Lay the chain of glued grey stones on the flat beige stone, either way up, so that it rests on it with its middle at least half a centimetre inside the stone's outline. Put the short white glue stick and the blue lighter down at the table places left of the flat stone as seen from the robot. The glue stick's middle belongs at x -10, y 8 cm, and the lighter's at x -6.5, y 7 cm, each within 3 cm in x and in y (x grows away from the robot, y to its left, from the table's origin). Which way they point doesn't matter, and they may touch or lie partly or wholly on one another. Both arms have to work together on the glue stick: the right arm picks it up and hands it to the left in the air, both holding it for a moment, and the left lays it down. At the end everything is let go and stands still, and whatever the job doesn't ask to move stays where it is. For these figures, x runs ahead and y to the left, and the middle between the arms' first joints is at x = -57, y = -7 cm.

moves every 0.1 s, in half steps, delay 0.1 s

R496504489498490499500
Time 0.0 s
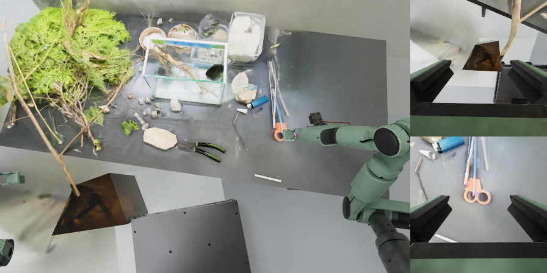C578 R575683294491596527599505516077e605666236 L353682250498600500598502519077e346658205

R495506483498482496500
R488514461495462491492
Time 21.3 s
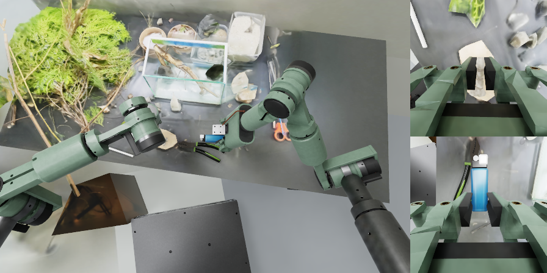C578 R512685287474597500503501600021e582655257 L455700294489599506547500588011e402616245

L500504500
L500504500
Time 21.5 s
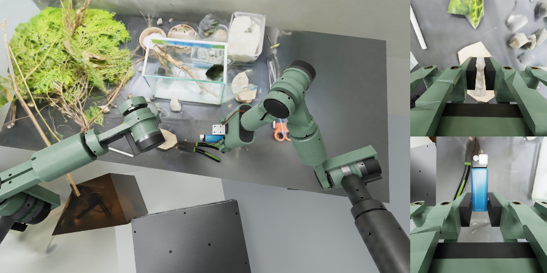C578 R512685287474597500503501600021e582655257 L455700295489599506547500588011e402616245

L500504500
L502506501
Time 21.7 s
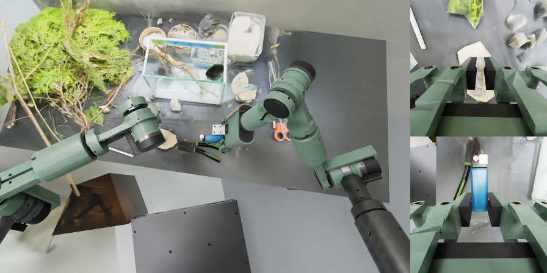C578 R512685287474597500503501600021e582655257 L455700295489599506547500588011e402616245

L500504500
L501504498e496486505
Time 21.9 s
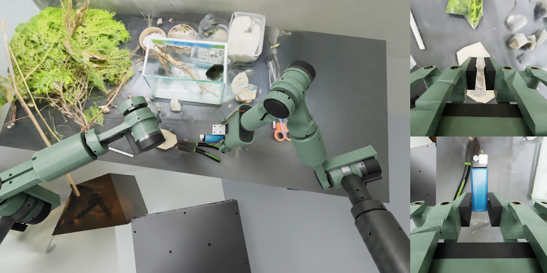C578 R512685287474597500503501600021e582655257 L454701295489599506547500588011e402616245

L500504500e496484507
L500500500
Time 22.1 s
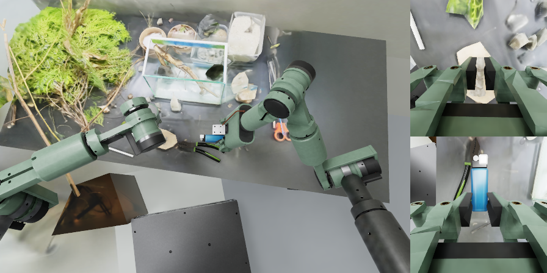C578 R512685287474597500503501600021e582655257 L454701295488599506547500588011e401614245

L500500500
L500500500
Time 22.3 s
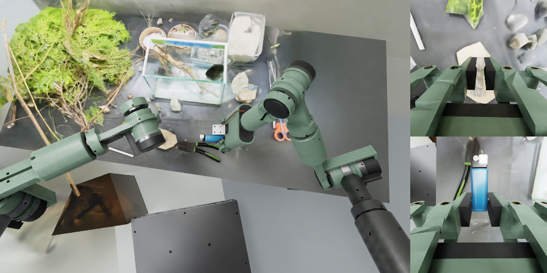C578 R512685287474597500503501600021e582655257 L454701295488599506547500588011e401614246

L500498500
hold
L500498500500500500519
L498498499500500500519
L500500500500500500517
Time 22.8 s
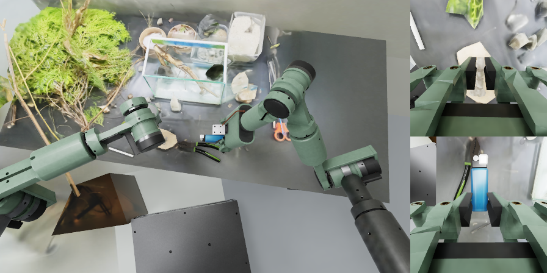C578 R512685287474597500503501600021e582655257 L454701295489599506547500588012e401614246

L500500500500500500505
hold
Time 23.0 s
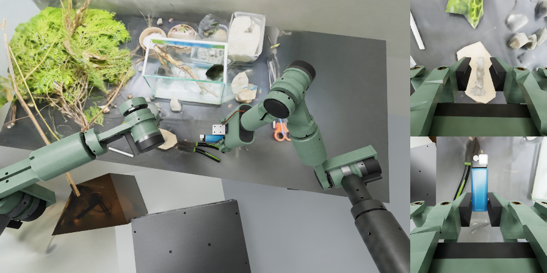C578 R512685287474597500503501600021e582655258 L454701295489599506547500588029e401614246

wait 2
L500486500
L500470500
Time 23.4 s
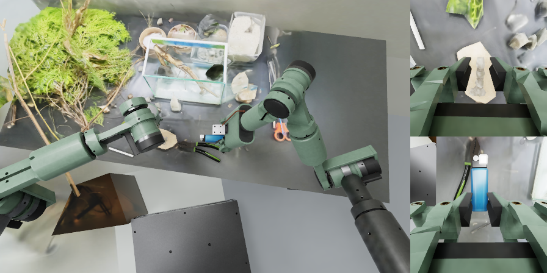C578 R512685287474597500503501600021e582655258 L454701295489599506547500588029e401613246

R484502497500502500490 L492436494
R468502497 L485406487
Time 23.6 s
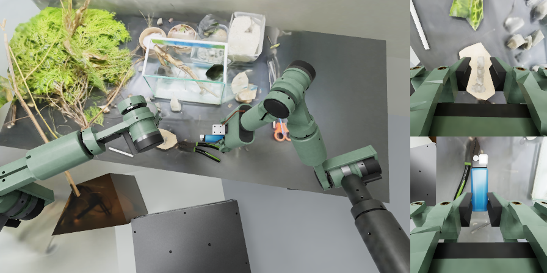C578 R512685287474597500503501600021e582655258 L454696294488599506547500588029e400611247

R437502498500506500490 L449416471502508501500
R413502496502508501490 L416436454502518501500
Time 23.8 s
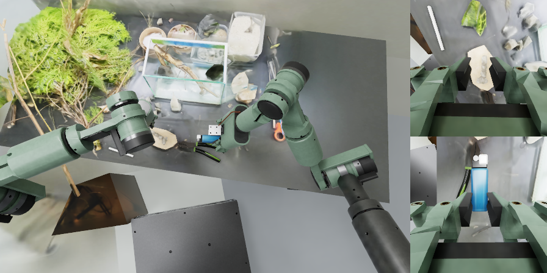C578 R508686287474597500505501600021e578655257 L451686292489599507548500587029e394608249

R400500493502506501490 L397464446502522501500
R400502493500508500490 L388484444502522501500
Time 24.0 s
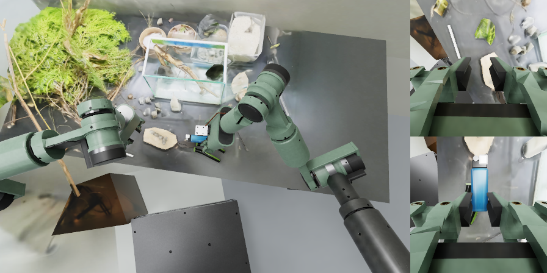C578 R498686286474597502508500600021e571654257 L442680287489599508555499583029e382608250

R399502495500508500490 L382490445502522501500
R397502493500508500490 L385490442500524503500e384532465
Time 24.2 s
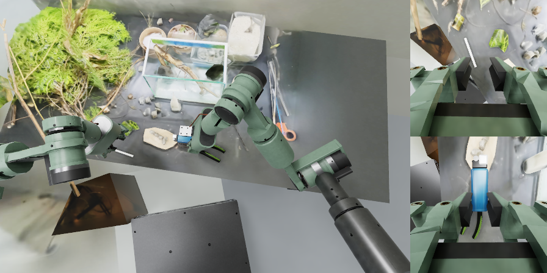C578 R487686286474597502512501599021e562653257 L430679281489599510562499578029e368610248

R396502495500508500490 L383488441500524503500e386532456
R397502496503508500490 L385490442502522501500
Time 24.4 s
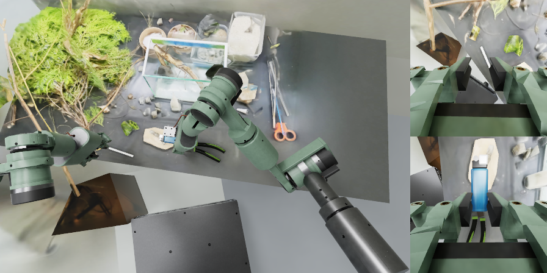C578 R479687285474597503514501599021e556651256 L421677276489599510568500573029e359612245

R396504498503508500490 L385490442502522501500
R393506498500508500490 L383490443502522501500
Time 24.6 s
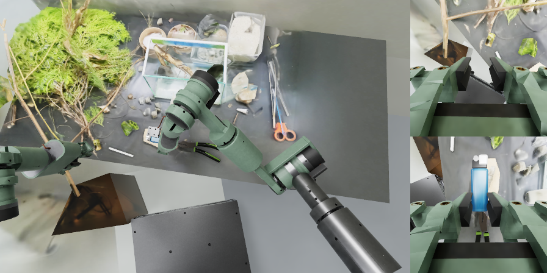C578 R465687285475597505519500598021e545647255 L406676268490599512576500565029e343614239

R393510498500510500490 L395490445502522501500
R393508501502510501490 L400492452502518501500e411514425
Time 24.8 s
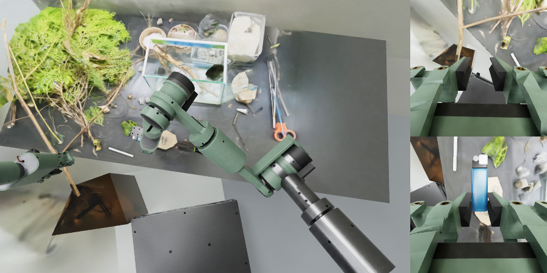C578 R454688285475597506523500597021e537643253 L394675262490599514582500558029e331614232

R415528503500506500490 L433494466502514501500e445522444
R435544504500504500490 L458498476500506503500
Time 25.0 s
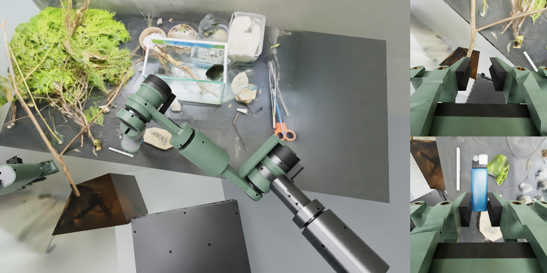C578 R443690286475597507526500597021e529638252 L384674257491599515585500552029e323615225

R462542502 L480500489
R486534501 L494500498
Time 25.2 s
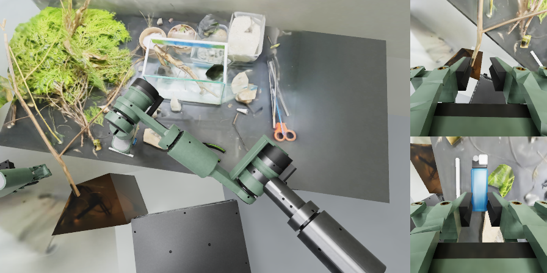C578 R437695286476597507527500596021e526636250 L381674255491598515586500550029e320616222

R496520499
R500506500
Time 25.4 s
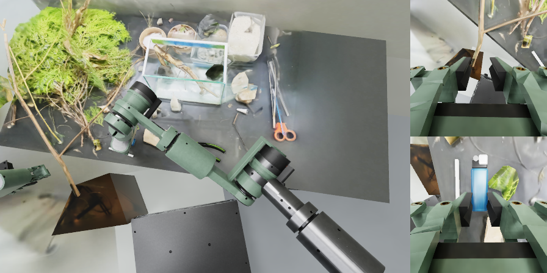C578 R436698287475597507528500596021e525636249 L381674255490598515586501550029e319616221

hold
hold
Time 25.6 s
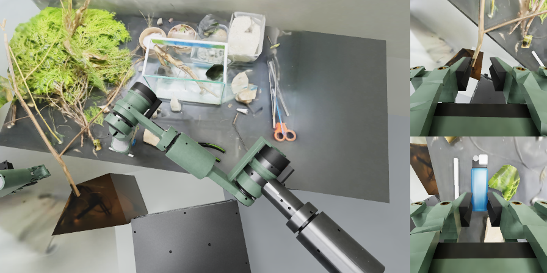C578 R436698287475597507528500596021e525636249 L381674255490598515586501550029e319616221

R498508496
R497518495
R498522496
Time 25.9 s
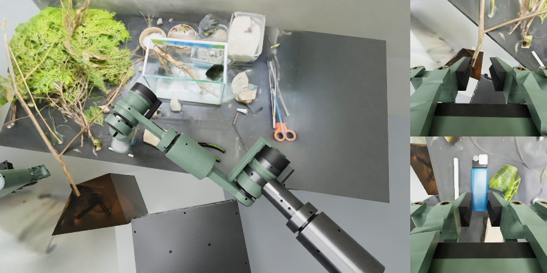C578 R436699286475597507528500596021e525636249 L381674255491598515586501550029e319616221

R500522497
R500518500
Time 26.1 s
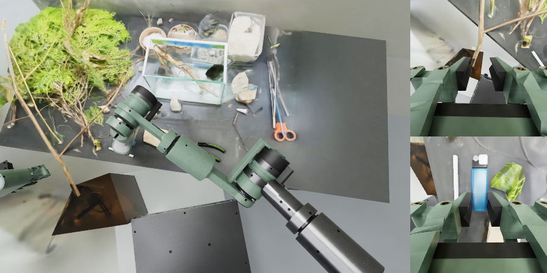C578 R435701286475597507528500596021e525637248 L381674255491598515586501550029e319616221

R500514500
R500506500499498502514
